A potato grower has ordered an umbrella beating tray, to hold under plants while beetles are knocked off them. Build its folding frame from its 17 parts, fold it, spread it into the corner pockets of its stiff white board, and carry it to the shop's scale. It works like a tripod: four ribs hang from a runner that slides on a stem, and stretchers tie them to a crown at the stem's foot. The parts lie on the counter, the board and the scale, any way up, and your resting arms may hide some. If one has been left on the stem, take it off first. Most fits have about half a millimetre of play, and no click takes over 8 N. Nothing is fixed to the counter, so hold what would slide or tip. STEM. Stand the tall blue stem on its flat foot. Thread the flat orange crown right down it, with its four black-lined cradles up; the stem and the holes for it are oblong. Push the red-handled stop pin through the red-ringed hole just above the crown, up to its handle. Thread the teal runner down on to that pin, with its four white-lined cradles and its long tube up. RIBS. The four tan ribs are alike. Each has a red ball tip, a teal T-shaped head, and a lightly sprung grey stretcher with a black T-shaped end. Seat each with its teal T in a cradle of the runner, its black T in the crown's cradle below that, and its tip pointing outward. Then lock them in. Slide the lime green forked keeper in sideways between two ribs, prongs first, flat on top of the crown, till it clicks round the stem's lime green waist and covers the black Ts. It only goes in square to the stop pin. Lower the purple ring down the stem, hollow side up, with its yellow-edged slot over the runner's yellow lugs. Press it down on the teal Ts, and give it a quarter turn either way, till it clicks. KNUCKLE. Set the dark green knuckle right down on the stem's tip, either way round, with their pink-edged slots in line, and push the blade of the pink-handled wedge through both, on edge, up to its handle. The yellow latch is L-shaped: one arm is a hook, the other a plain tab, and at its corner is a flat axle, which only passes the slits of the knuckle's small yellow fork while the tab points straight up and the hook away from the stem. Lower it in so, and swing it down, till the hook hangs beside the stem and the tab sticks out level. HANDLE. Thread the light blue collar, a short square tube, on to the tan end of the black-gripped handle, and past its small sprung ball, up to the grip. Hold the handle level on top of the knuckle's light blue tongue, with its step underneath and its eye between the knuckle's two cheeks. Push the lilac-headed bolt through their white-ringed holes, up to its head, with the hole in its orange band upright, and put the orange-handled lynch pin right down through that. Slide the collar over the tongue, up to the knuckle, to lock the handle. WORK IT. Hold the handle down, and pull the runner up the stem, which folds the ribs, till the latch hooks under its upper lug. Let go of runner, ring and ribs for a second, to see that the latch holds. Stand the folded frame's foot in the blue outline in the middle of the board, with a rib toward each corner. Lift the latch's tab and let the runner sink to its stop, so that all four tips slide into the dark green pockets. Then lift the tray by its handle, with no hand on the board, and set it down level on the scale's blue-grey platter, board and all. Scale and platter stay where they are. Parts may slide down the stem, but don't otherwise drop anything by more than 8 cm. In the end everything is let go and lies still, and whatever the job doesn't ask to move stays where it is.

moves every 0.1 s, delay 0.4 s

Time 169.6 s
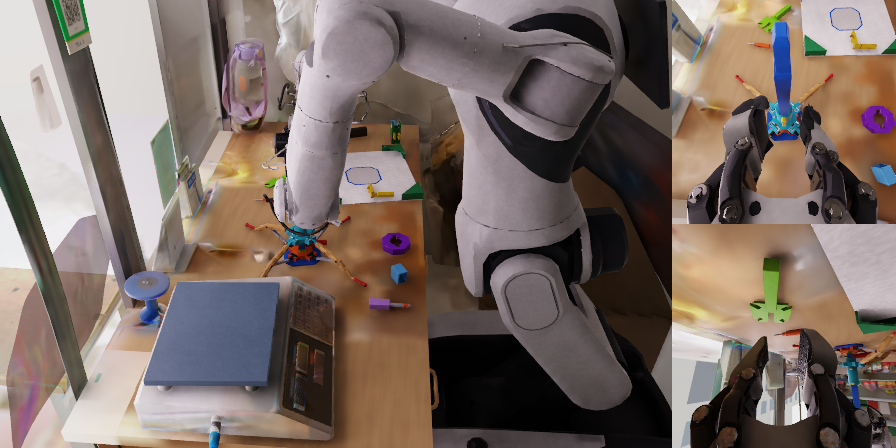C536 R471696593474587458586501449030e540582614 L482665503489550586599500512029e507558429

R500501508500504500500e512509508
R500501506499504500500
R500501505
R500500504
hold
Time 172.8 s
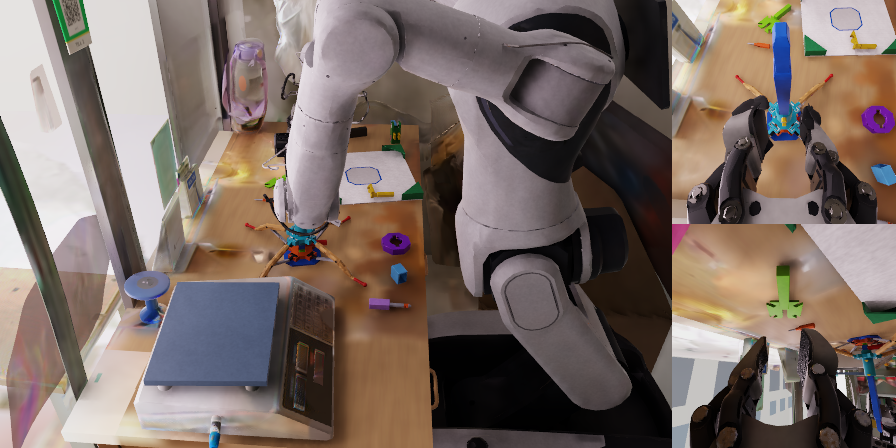C536 R472692599469586460580500439031e550585621 L482665503489550586599500512029e507558429

R500507500e501508500
R500505500e502507501
R500503500
R500501501
hold
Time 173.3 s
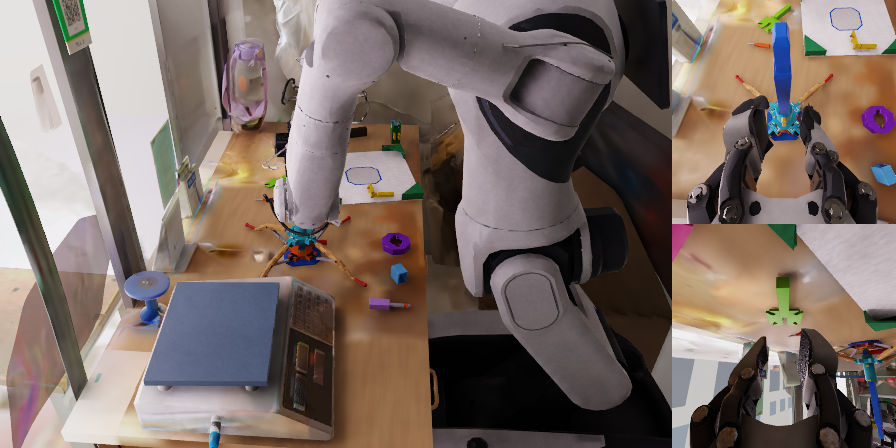C536 R471696599469586460580500440031e549587620 L482665503489550586599500512029e507558429

hold
hold
R500491500500500500538
R500482500500500500538
R498469499500501500526
R498462499500501500507
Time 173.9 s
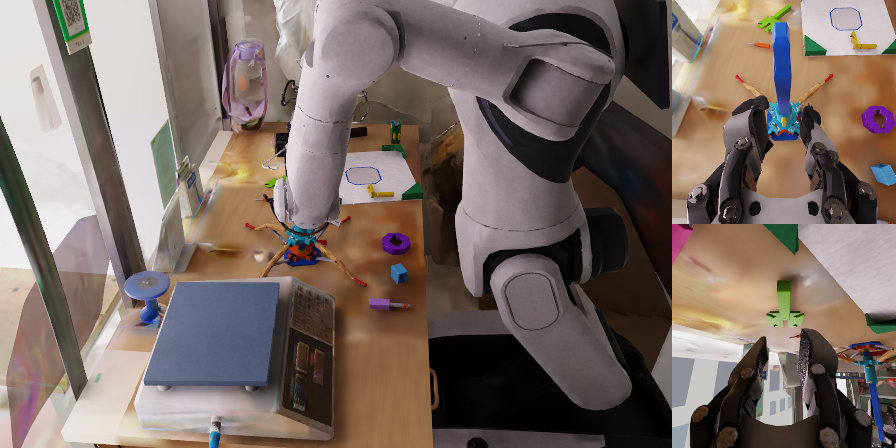C536 R471697599469586460580500439031e550588620 L482665503489550586599500512029e507558429

R497459498
R497459499e522495509
R497474499e514500506
R496489498
hold
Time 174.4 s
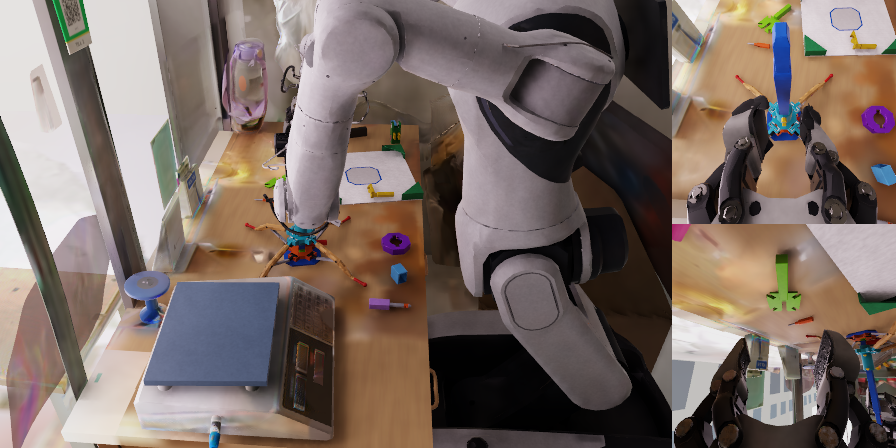C536 R472685599471587461579500439069e555584623 L482665503489550586599500512029e507558429

hold
hold
hold
hold
hold
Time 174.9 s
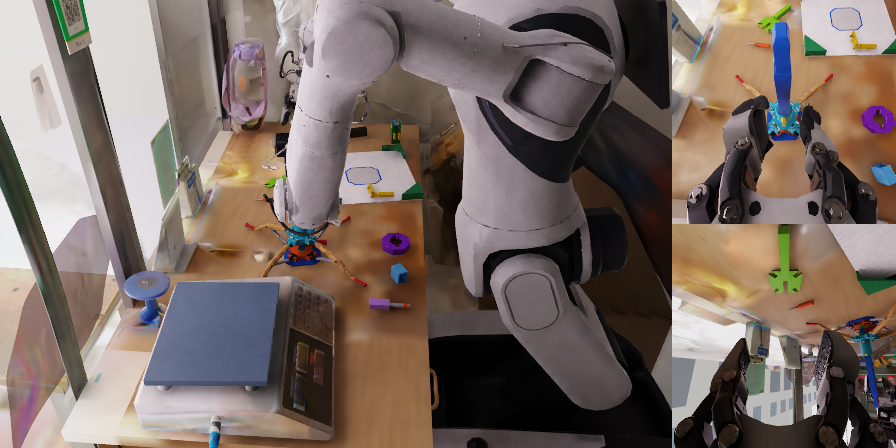C536 R471677599470587461579500439069e559583625 L482665503489550586599500512029e507558429

hold
R500515500500500500488
R500529500500500500488
R503534501500499499492
R503522501
R502517501501500499473
R500516500500500500474
R501517500500500500484
R502515501
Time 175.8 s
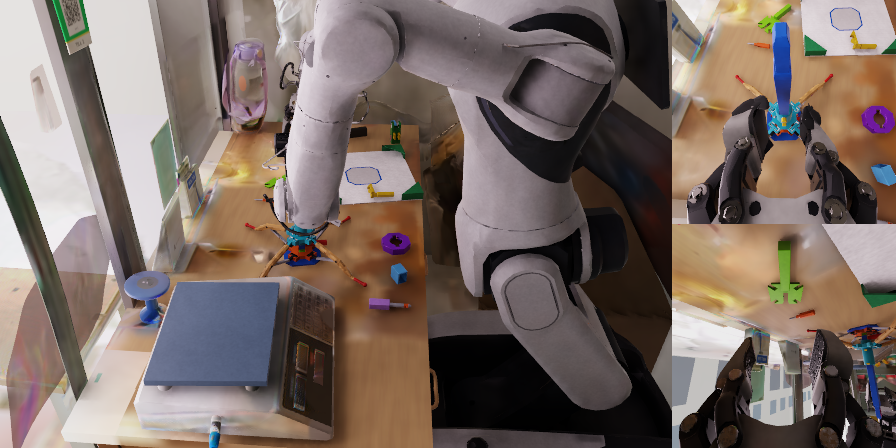C536 R471685598469586460579500439057e556585623 L482665503489550586599500512029e507558429

R502512500
R501510501e499508499
R501508501e500508499
R501507500
R501507500
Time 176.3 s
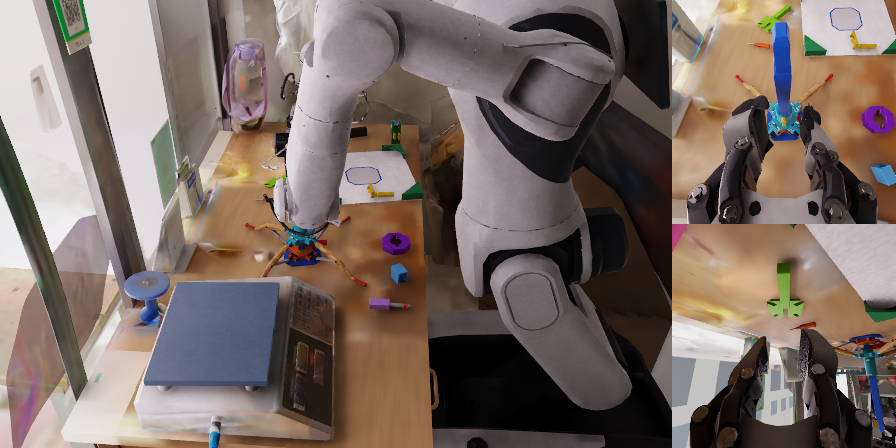C536 R471692598469586460579500439031e553588622 L482665503489550586599500512029e507558429

R500507500
R499505500
R500503500
hold
hold
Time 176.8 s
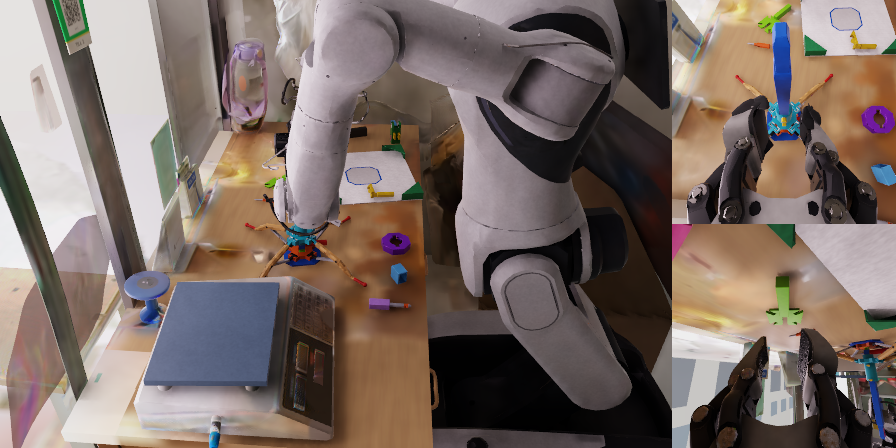C536 R471696599469586460579500439031e552590621 L482665503489550586599500512029e507558429

hold
R500491500500499500539
R500482500500499500539
R498470500500500501526
R498463499500500501507
R497459499
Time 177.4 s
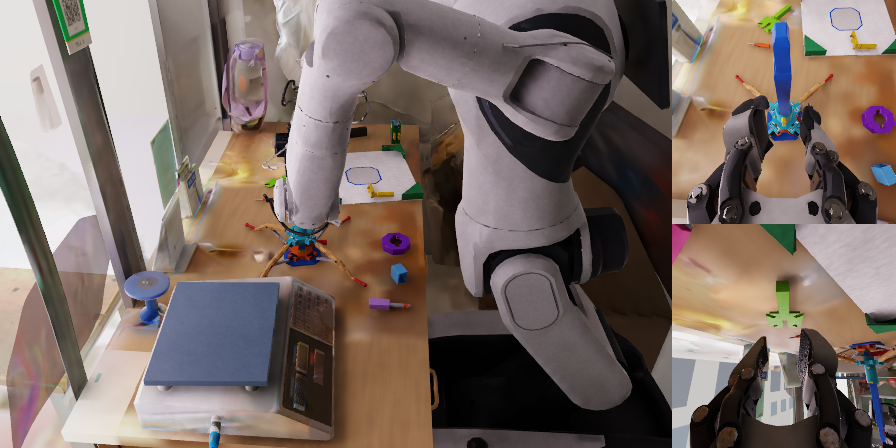C536 R472696599470587460579500439037e552590621 L482665503489550586599500512029e507558429

R496458499
R497474499
R497490499e505502502
hold
hold
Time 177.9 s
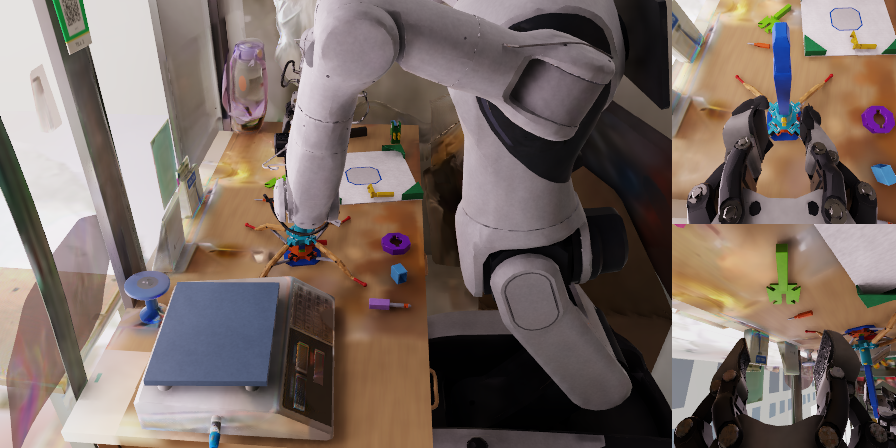C536 R472681599470587461580500440069e558585624 L482665503489550586599500512029e507558429

hold
hold
hold
hold
R500515500500500500487
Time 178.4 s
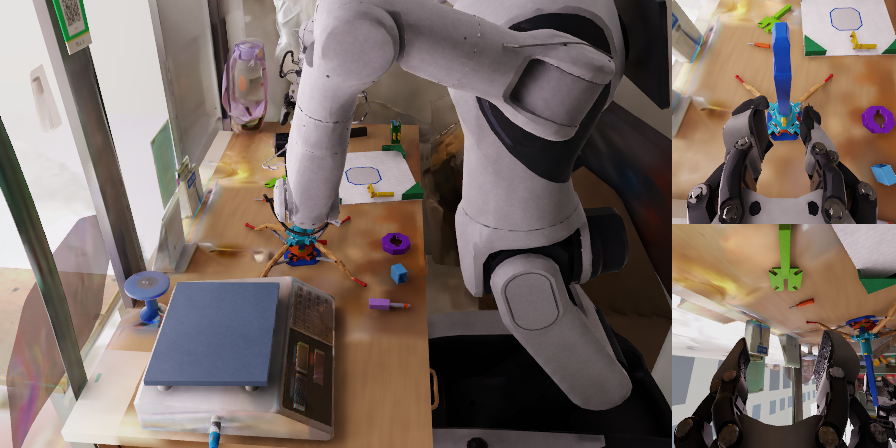C536 R471677598469586460580501440069e561585625 L482665503489550586599500512029e507558429

R500528500500500500487
R503532500500500499492
R503521501
R501517500500500499474
R499516500500500500474
R501517500500500499484
R502514500
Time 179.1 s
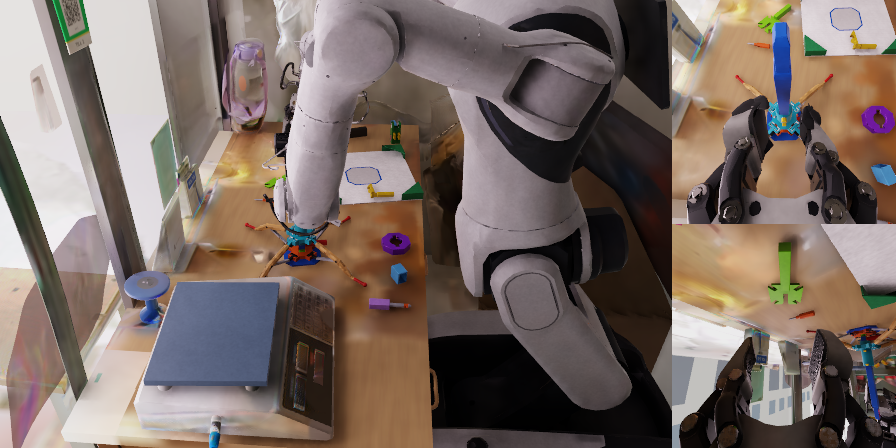C536 R471685599469586460580501440057e557587624 L482665503489550586599500512029e507558429

R501511500
R500509500
R500508500
R500508500
R501508500
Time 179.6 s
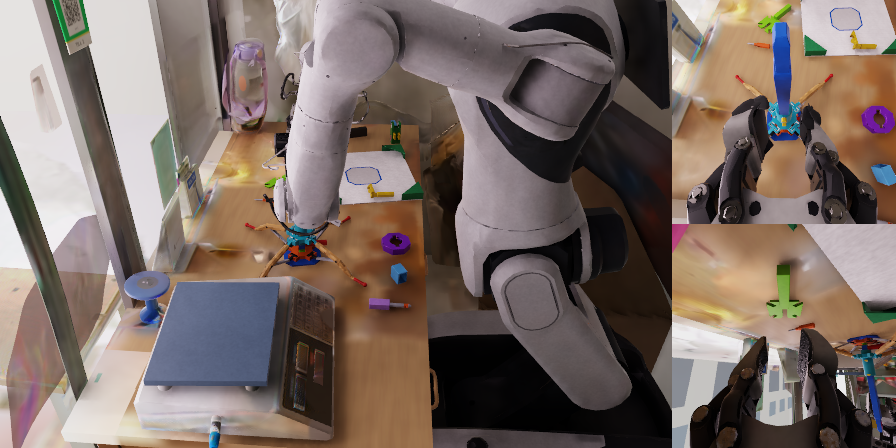C536 R471692599470586460580500440031e554590622 L482665503489550586599500512029e507558429

R501507500
R500505500
R500503500
hold
hold
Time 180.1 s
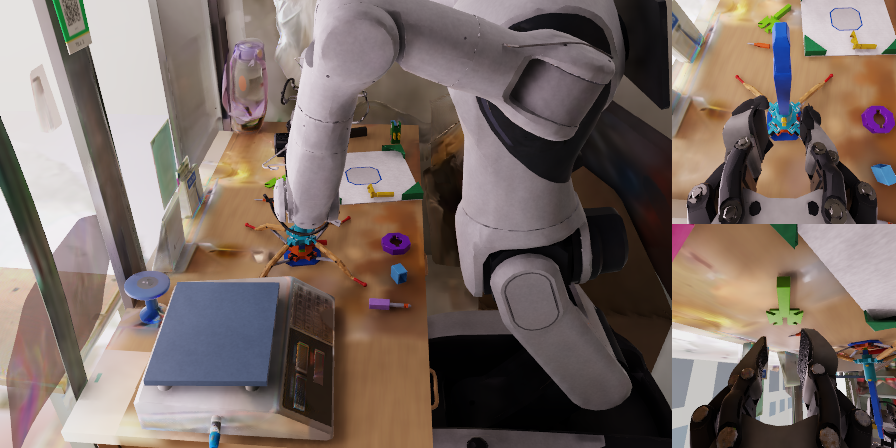C536 R471696599470586460580500440031e552591621 L482665503489550586599500512029e507558429

hold
R500492499500500500539
R500482499500500500539
R498469499500501501526
R497462499499500501507
R496458498
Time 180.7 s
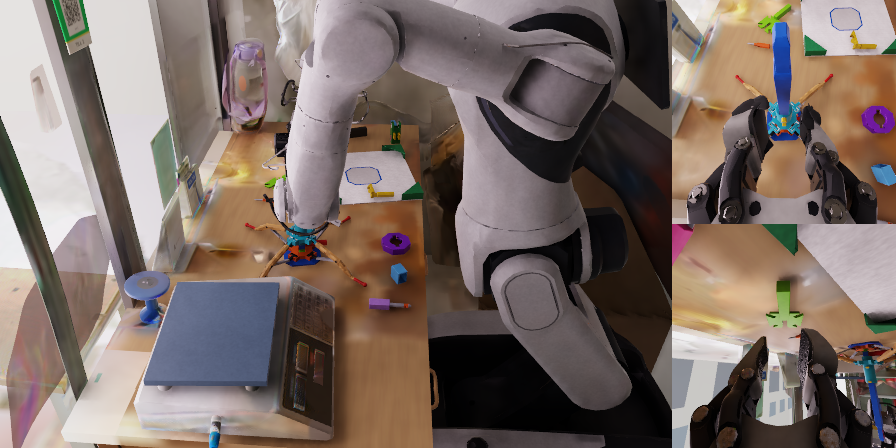C536 R472696599470587460580500440037e552591621 L482665503489550586599500512029e507558429

R496458500
R497474499
R497490499e506502502
hold
hold
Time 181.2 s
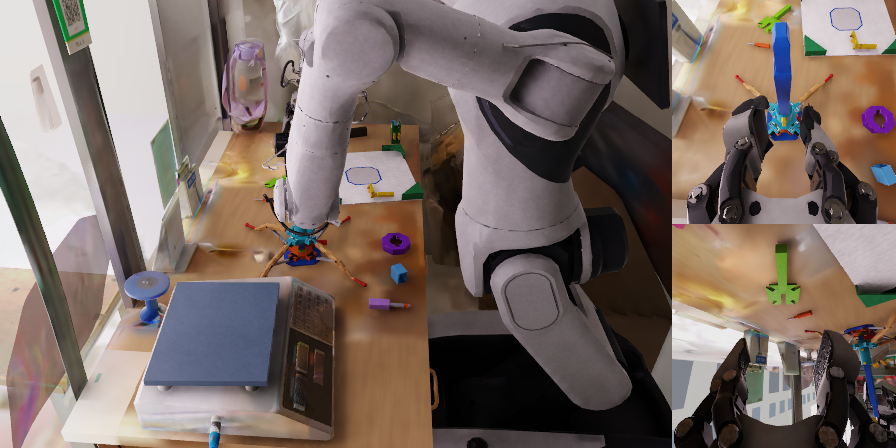C536 R472681599471587460580499440069e558586624 L482665503489550586599500512029e507558429

hold
hold
hold
hold
R500514500500500500488
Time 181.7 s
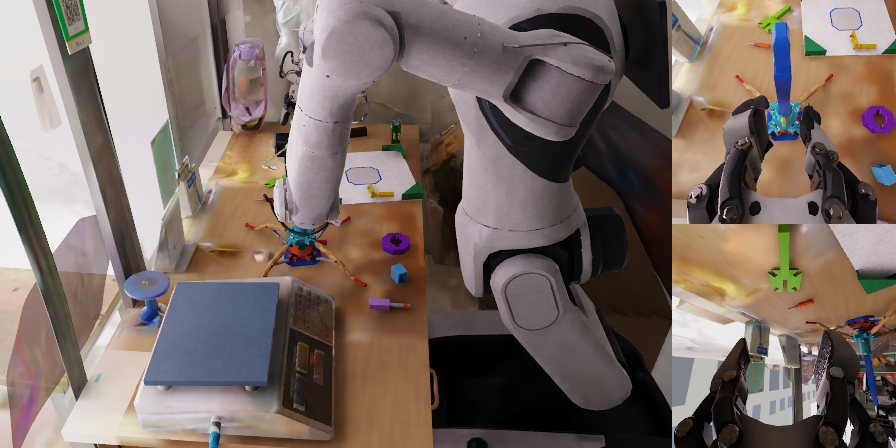C536 R471677599470586460580500440069e561586625 L482665503489550586599500512029e507558429

R500527500500500500488
R502532500501501499492
R502521500
R502517500500500500473
R500517501500500500474
R502517501500500499484
R500514500
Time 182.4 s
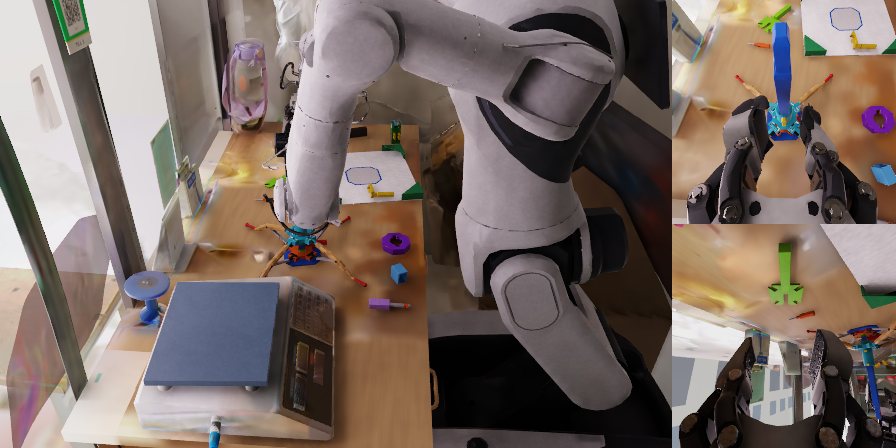C536 R471685599470587460580500439057e558588624 L482665503489550586599500512029e507558429

R500512501
R501510501
R501508501
R500507500
R500507500
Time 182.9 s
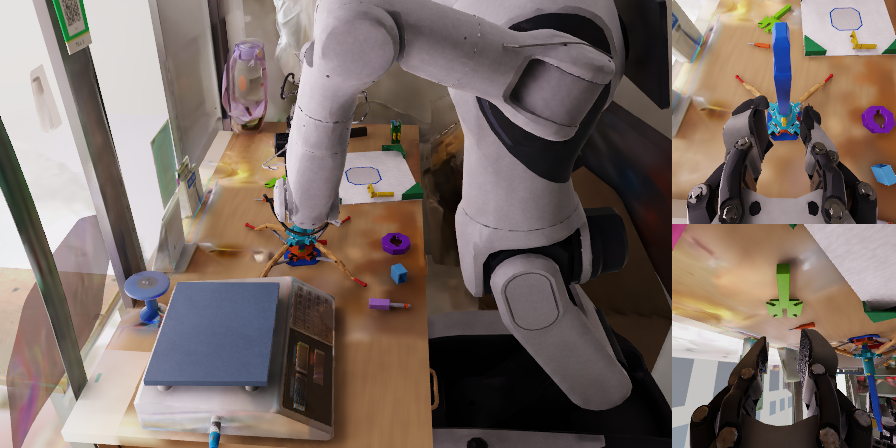C536 R471692598470586460580500440031e555591622 L482665503489550586599500512029e507558429

R500508500
R500506501
R500503501
hold
hold
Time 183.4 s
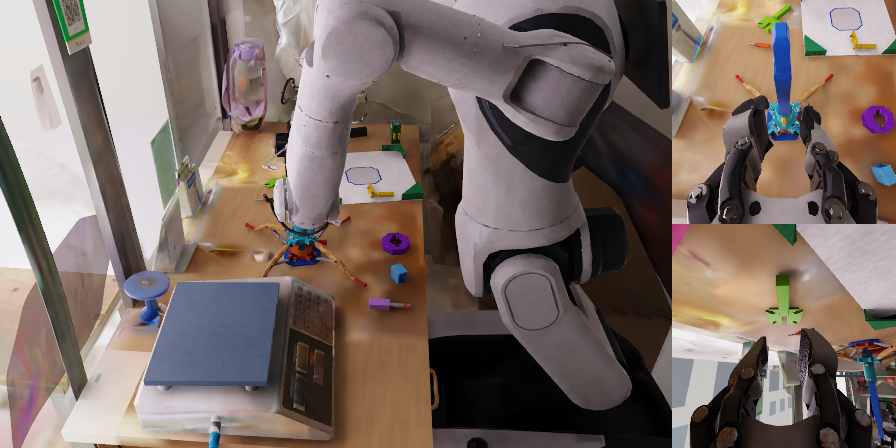C536 R471695598470586460580500440031e553592622 L482665503489550586599500512029e507558429

hold
R500492500500500500539
R500482500500500500539
R499469500500500501525
R498462499500500501507
R497458498
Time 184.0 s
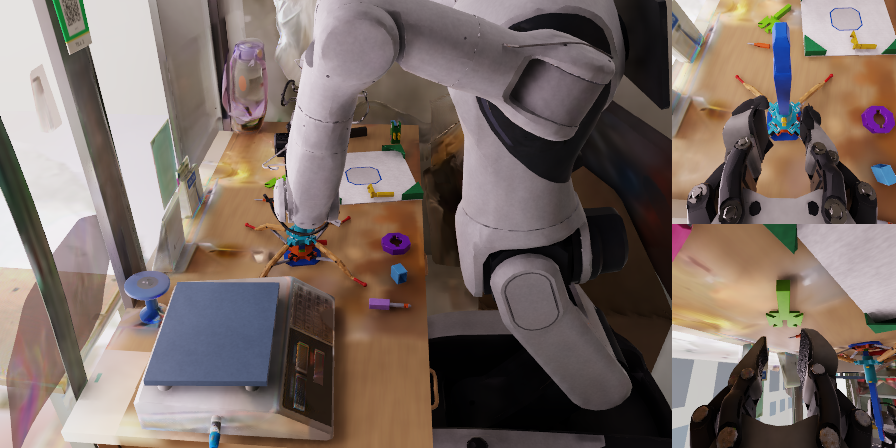C536 R471696599470587460580500440037e553592621 L482665503489550586599500512029e507558429

R496458498
R496474499
R497489499
R500498499
hold
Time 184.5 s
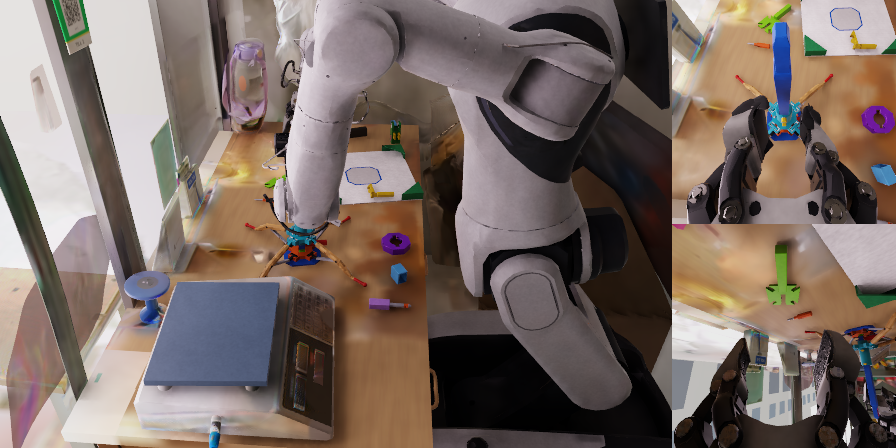C536 R472681599471587461580500440069e559587624 L482665503489550586599500512029e507558429

hold
R500514500499500500487
R500527500500500500487
R503533501501501499492
R502520500
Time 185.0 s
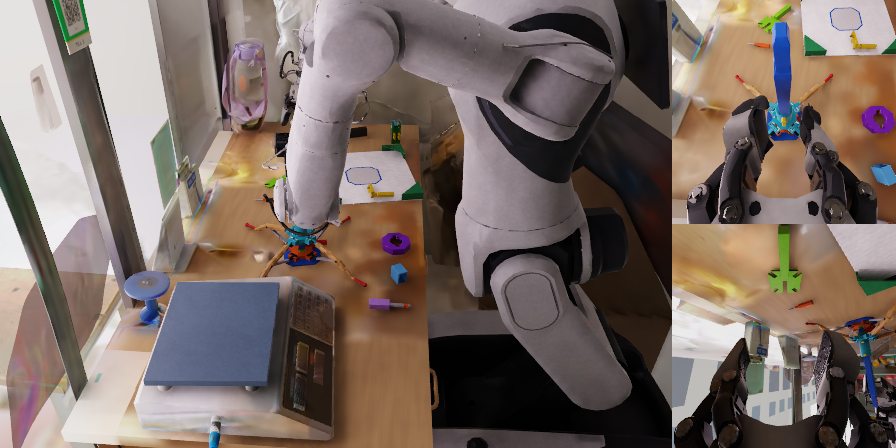C536 R471677599470587460580500440069e561586625 L482665503489550586599500512029e507558429

R502517501500500499474
R500517501500500500474
R502517501500500500485
R502514500
R501512501
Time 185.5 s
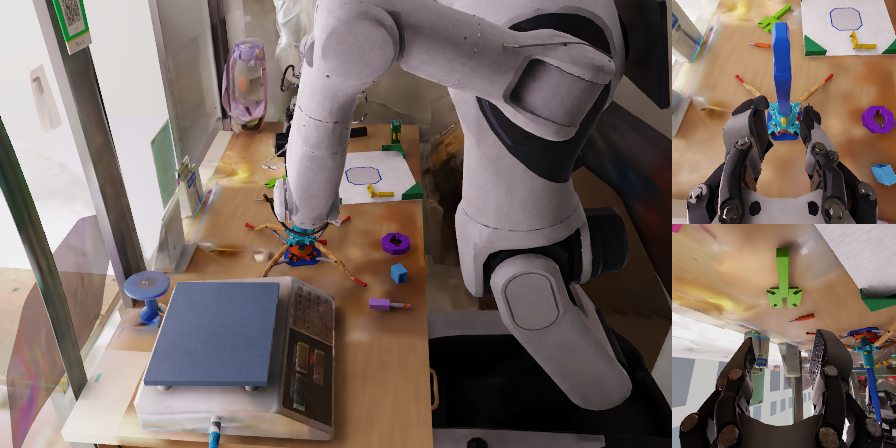C536 R471687598469586460579500439052e557589624 L482665503489550586599500512029e507558429

R501510501
R500508501
R500507500
R500507500
R501508501
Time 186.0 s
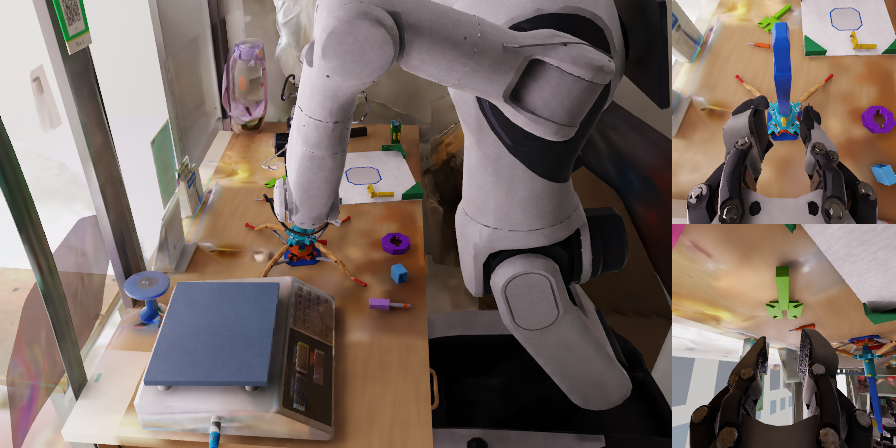C536 R471693598469586459579500439032e555591622 L482665503489550586599500512029e507558429

R501506501
R501503501
hold
hold
hold
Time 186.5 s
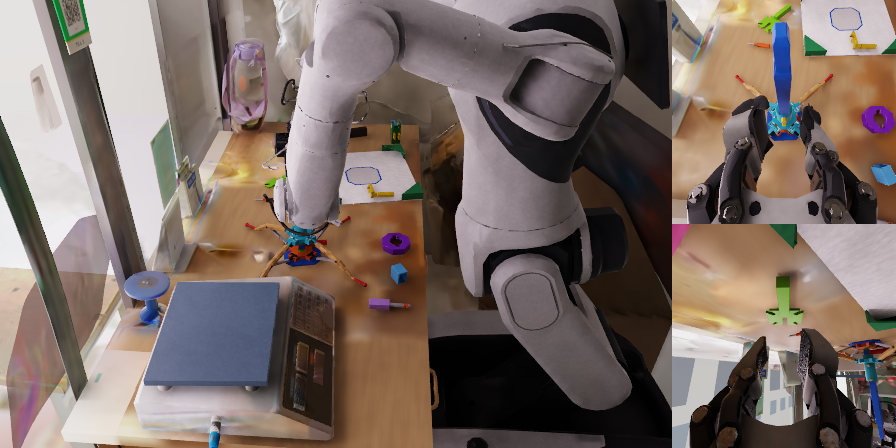C536 R471696598469586460579500439032e553592621 L482665503489550586599500512029e507558429

R500492500501500500538
R500482500501500500538
R498469499499500500525
R498461499499500500507
R496458499
R496458498
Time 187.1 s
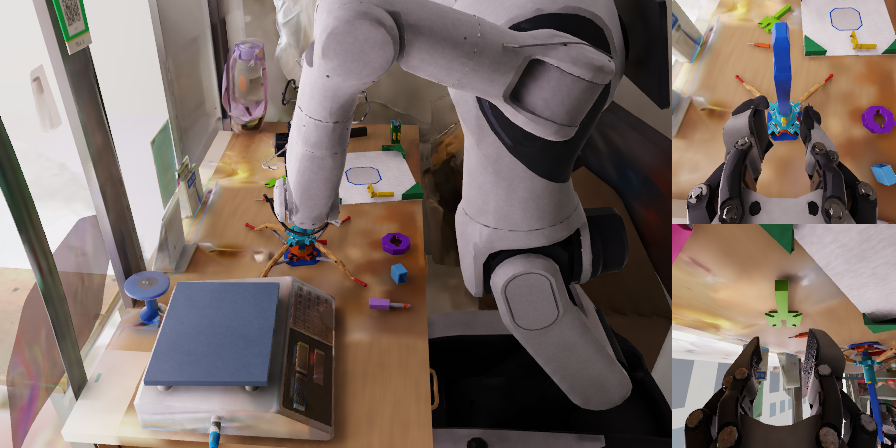C536 R472695599470587461580500439053e554591622 L482665503489550586599500512029e507558429

R497474498
R497489499
hold
hold
hold
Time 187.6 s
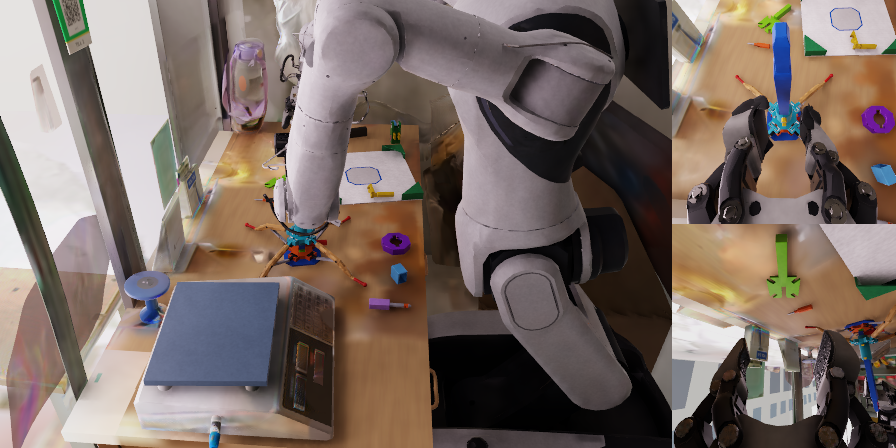C536 R472678599470587461579500439069e560586625 L482665503489550586599500512029e507558429

R500514500500500500487
R500527500500500500487
R503533500500500499492
R503521501
R502517501500500500474
R500516500500500500474
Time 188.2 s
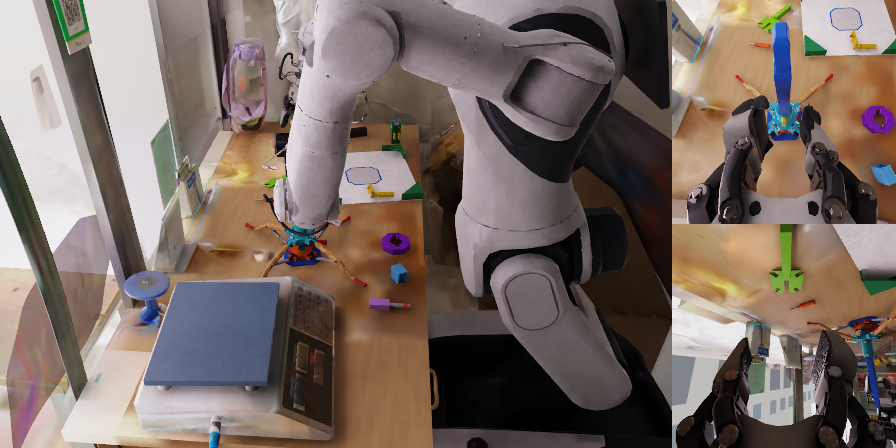C536 R471680598469586460579500439062e560587625 L482665503489550586599500512029e507558429

R502517500501500499484
R501514501
R501512500
R501510500
R501508500
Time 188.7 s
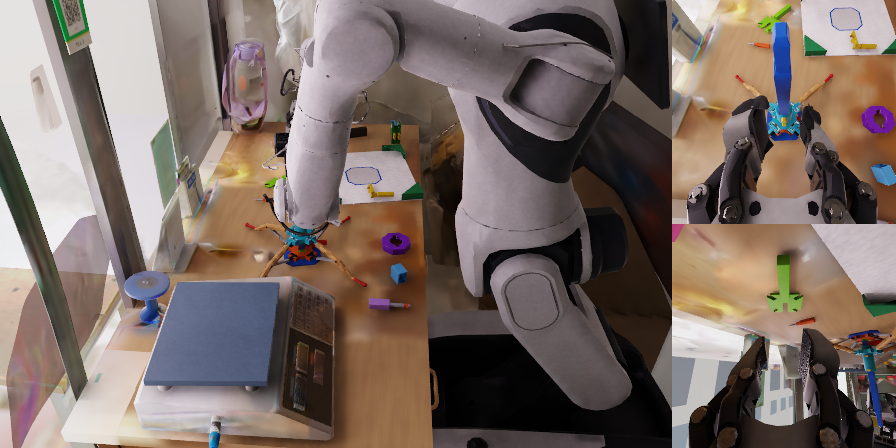C536 R471690598469586460579500439033e556590623 L482665503489550586599500512029e507558429

R501507501
R501507501
R501508500
R501506500
R501503500
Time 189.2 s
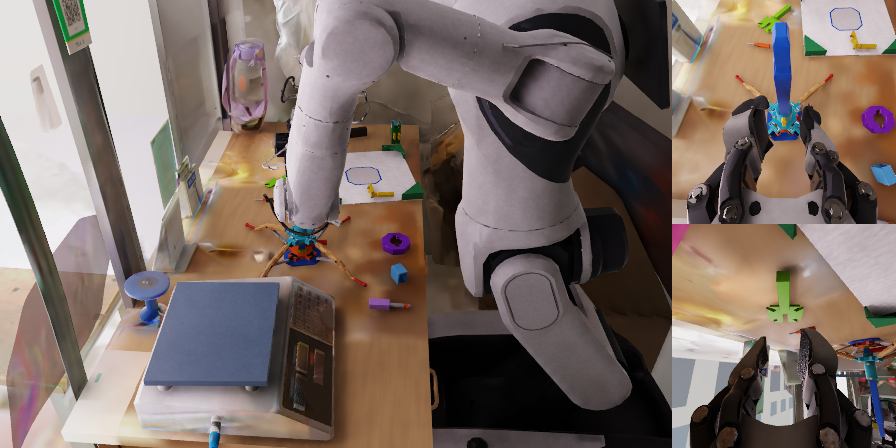C536 R471694598469586460579500439031e554591622 L482665503489550586599500512029e507558429

hold
hold
hold
R498511499
R497518497
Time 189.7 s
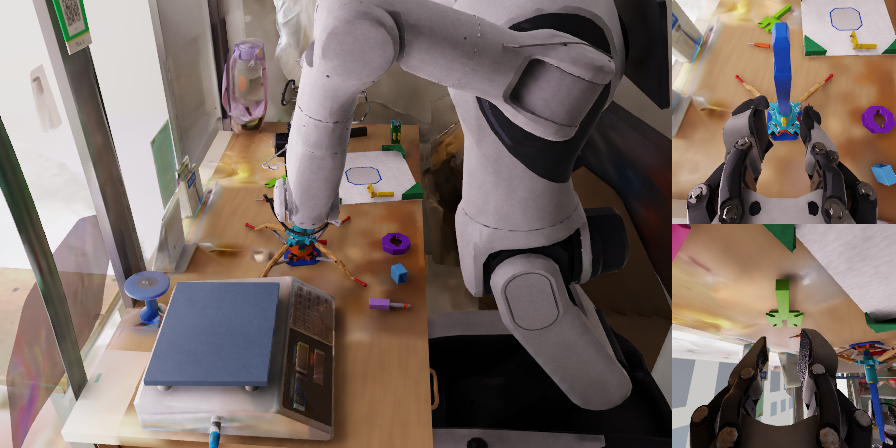C536 R471696599469587460579500439031e553593621 L482665503489550586599500512029e507558429

R500520496
R500513498
R500510499
R499509499
R499509499
R500508499
R500507499
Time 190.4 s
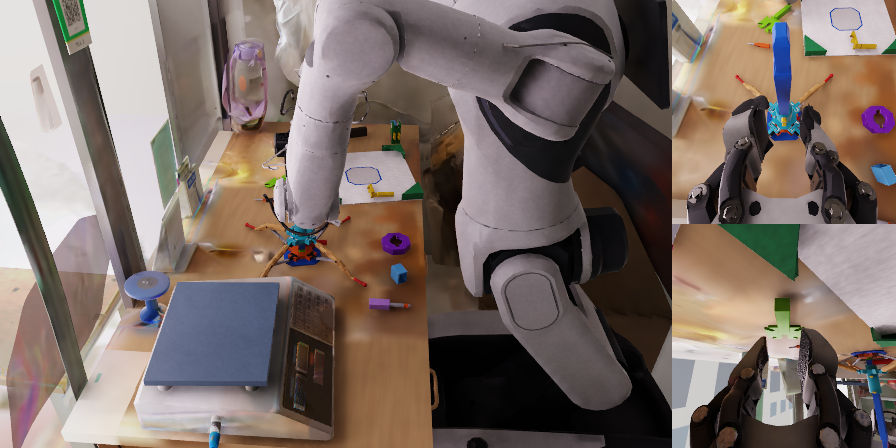C536 R470703597469587460579500439031e549596619 L482665503489550586599500512029e507558429

R500507499
R499506499
R499506499
R500504499
R500502500499500500468
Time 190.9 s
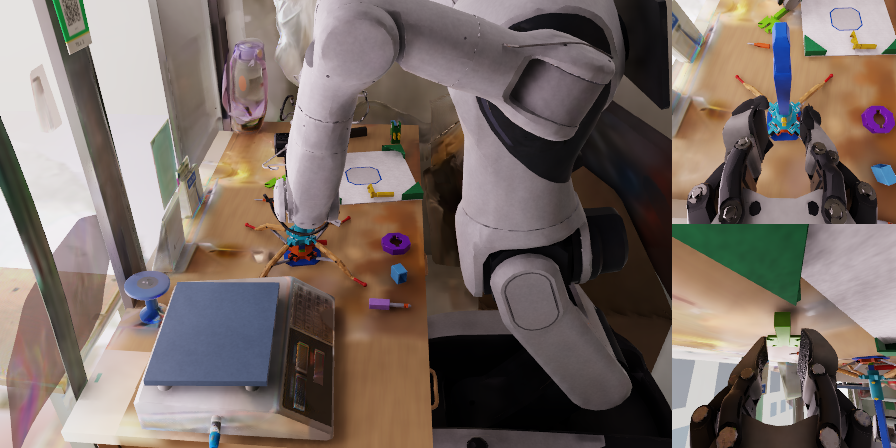C536 R470707597469587460579500439031e547598617 L482665503489550586599500512029e507558429

R500500500499500500468
R500500500500500500482
R500500500500500500487
R500500500500500500487
R501500500500500500487
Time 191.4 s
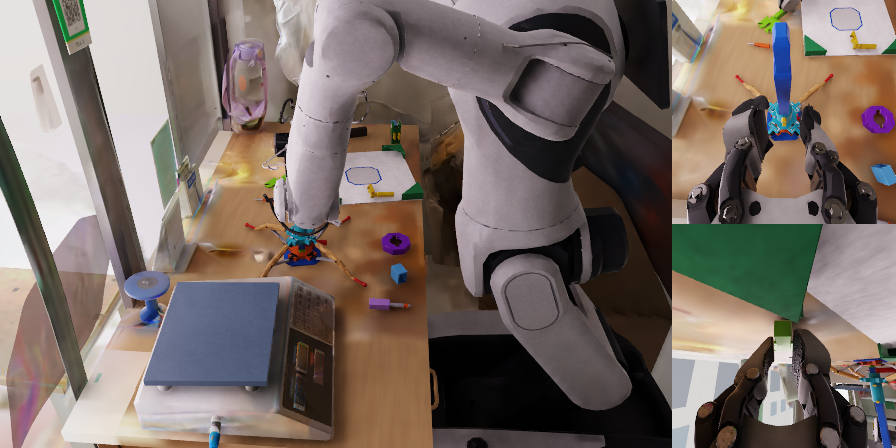C536 R469709597469586460579500439016e546599616 L482665503489550586599500512029e507558429

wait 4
R500494500
R500489500
R499476501
R500467503
R498476502
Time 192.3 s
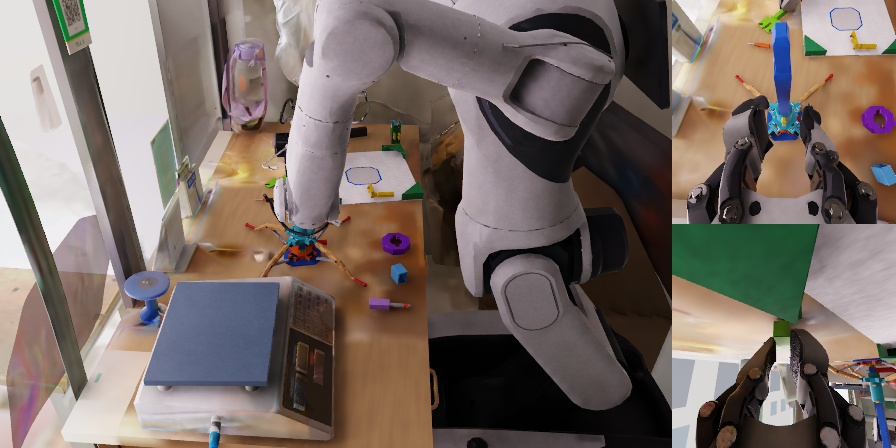C536 R470709596469586460579500439014e547599617 L482665503489550586599500512029e507558429

R497490499
R499498498
hold
hold
hold
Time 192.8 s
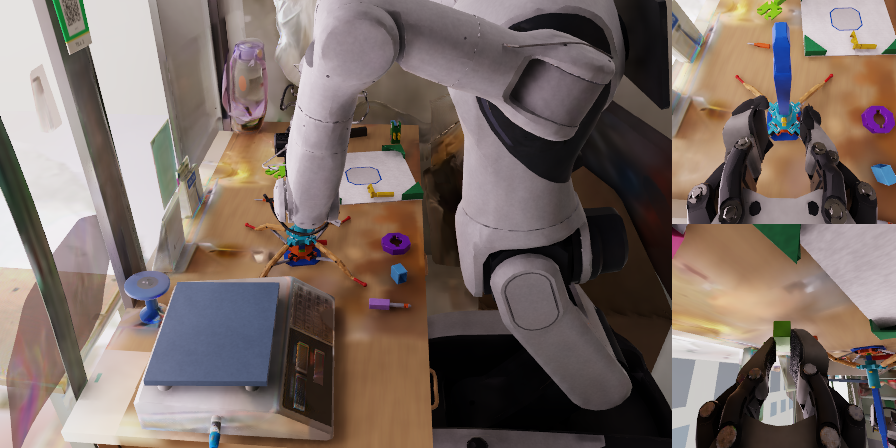C536 R470699598469587460579500439014e551594620 L482665503489550586599500512029e507558429

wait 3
R501501487500495500490
R503502474501490500490
R504503464501487500490
R505504462500487500490
R505504464500487499490
R505504465501487499490
R505504464501487500490
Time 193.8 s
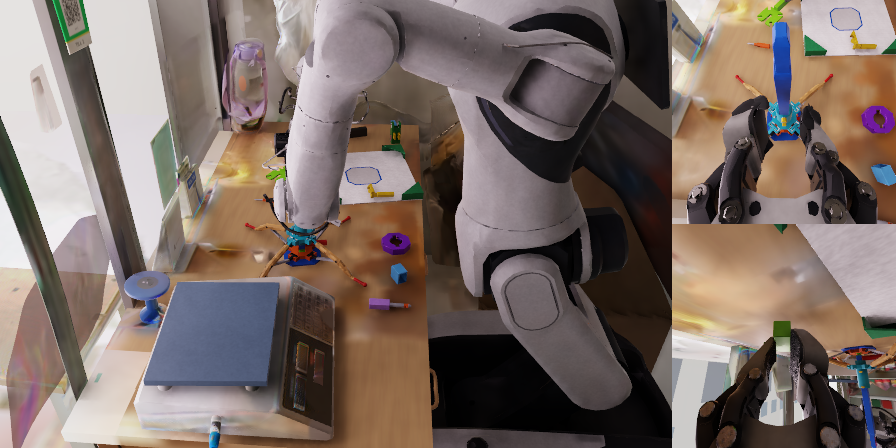C536 R471699591473587458584500446014e549594619 L482665503489550586599500512029e507558429

R505504464501487500490
R505505464501487500490
R506505463500486500490e488508489
R507505465500487499490e489509489
R505504465500488500490
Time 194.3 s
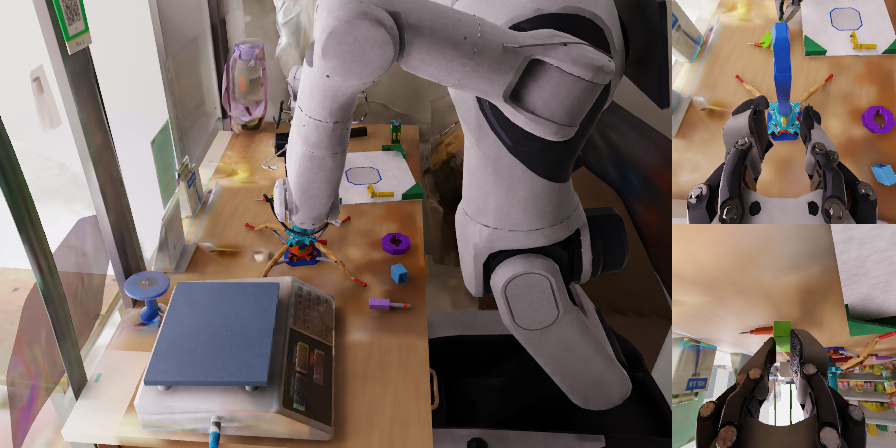C536 R472701573483587454594501467014e543595615 L482665503489550586599500512029e507558429

R504504466501487500490
R505504467501488500490
R503503479500493500490
R503503484500494500490
R502503485501494500490
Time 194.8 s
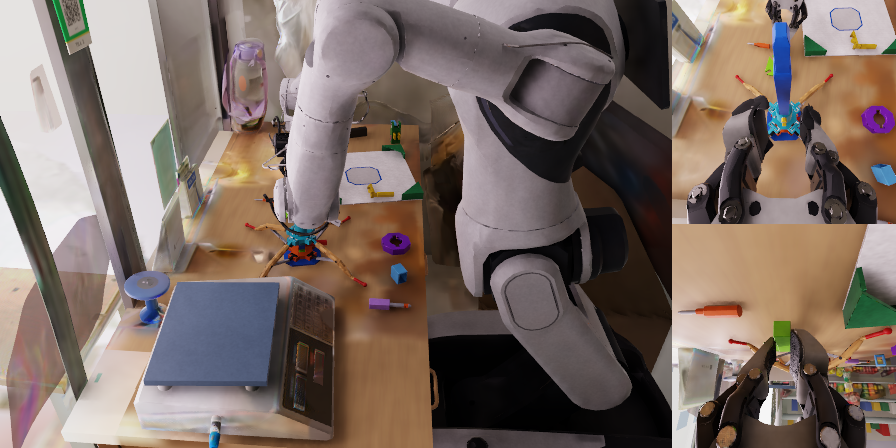C536 R475703556494588452599501489014e536597609 L482665503489550586599500512029e507558429

R503503483501494500490
R502503487501495500490
R502503490500496500490
R502502492500497500490e492496491
R502502493500497499490e492495492
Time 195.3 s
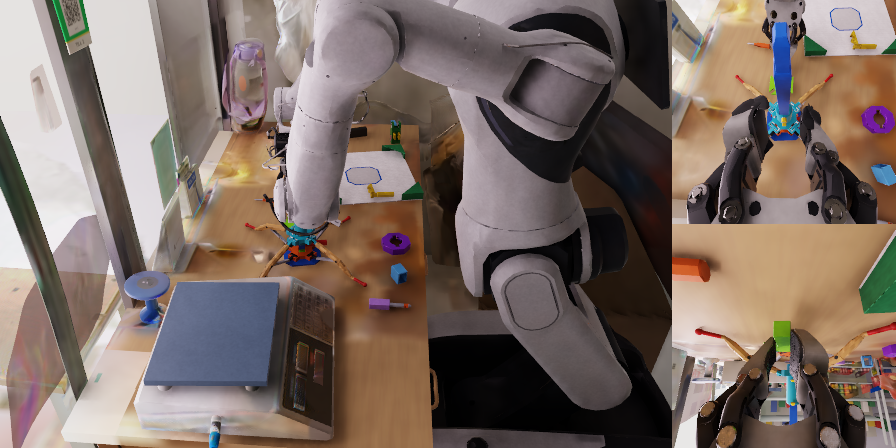C536 R476704545500588453600501503014e531598603 L482665503489550586599500512029e507558429

R501501494501497500490
R500501495501497500490
R501502495
R501501495500498500490
R501501498
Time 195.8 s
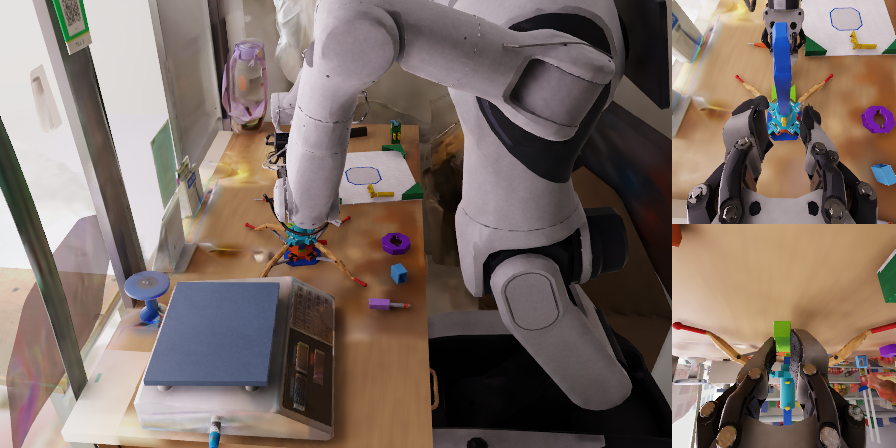C536 R476704540503588453600501509014e528598600 L482665503489550586599500512029e507558429

Re497496497
R501502500e498496498
hold
hold
hold
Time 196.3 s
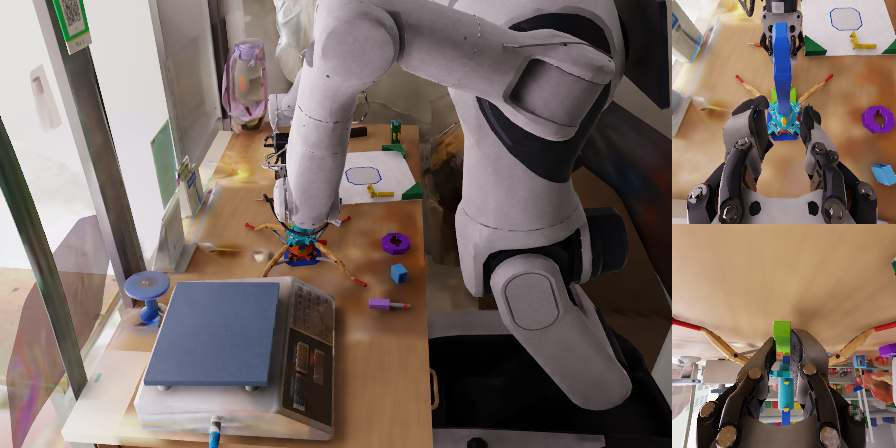C536 R477704538505588453599501512014e526598598 L482665503489550586599500512029e507558429

hold
L499504507
L498508513
L499507513
L499506510
L499505509
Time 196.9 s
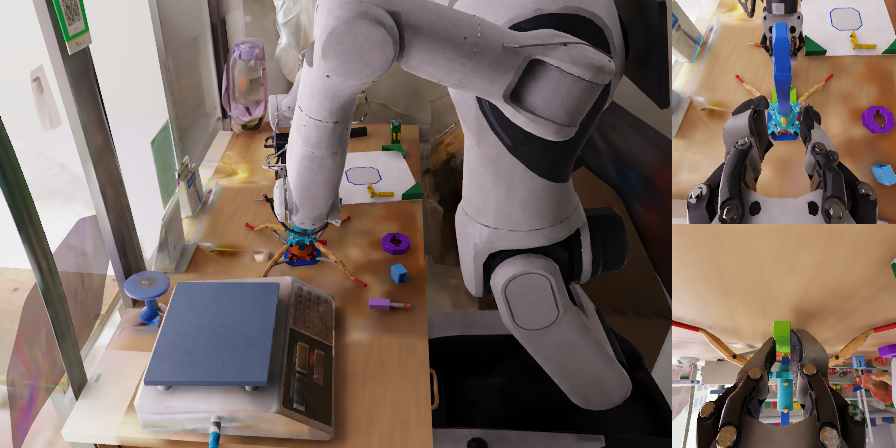C536 R477705538505588453599500512014e526597597 L482666503489550586599500512029e506558430

L500505508
L500504507
L499504507
L499503507
L500503506
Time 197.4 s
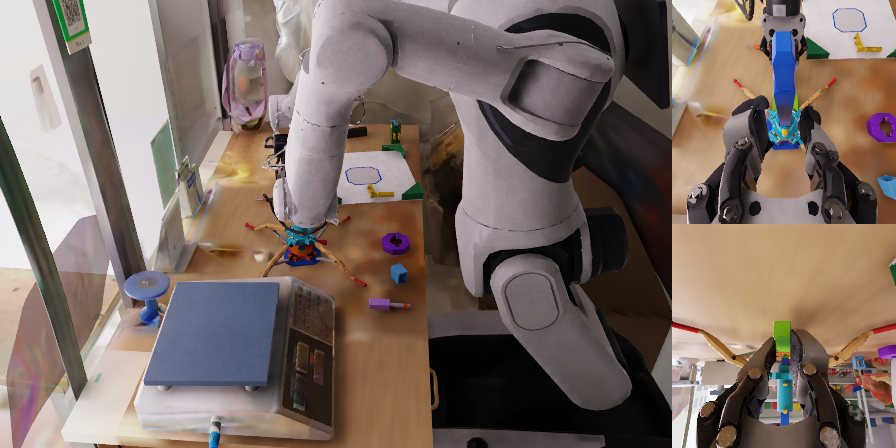C536 R477705538505588453599500512014e526597597 L481669508489550586599500512029e505562433

L500502504
L500502502500500500471
L500501501500500500471
L500500501500500500484
L500500501500500500486
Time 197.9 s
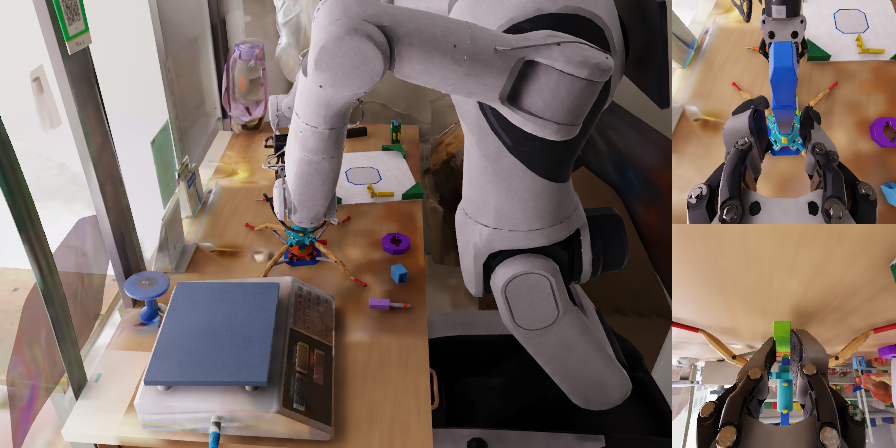C536 R477705538505588453599501512014e526597597 L481670511489550586599500512029e505563434

L500500501500500500486
L500500501500500500486
L500501501
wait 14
R501500494500501501490
R502500489
R505500485
R505499481499500500490
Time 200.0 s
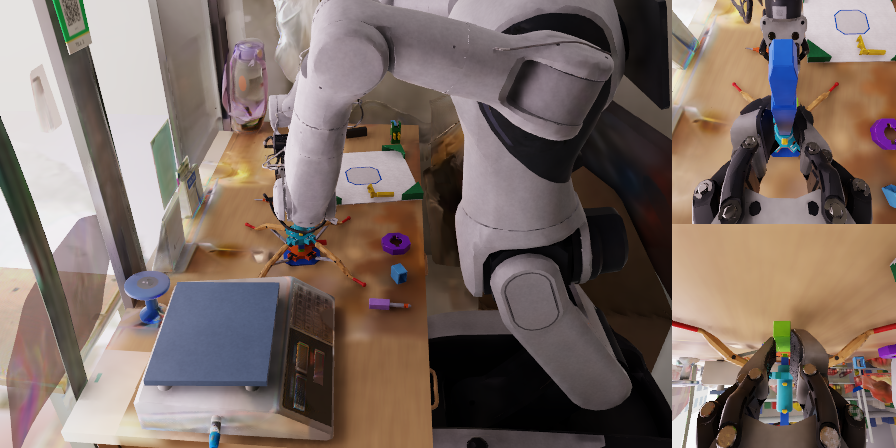C536 R477705538505588453599501512014e526597597 L481670511489549586599500512015e505564434

R506498479
R507497477497499499490
R507496474496499499490
R507495472495498499490
R508495471495498498490 L501502499
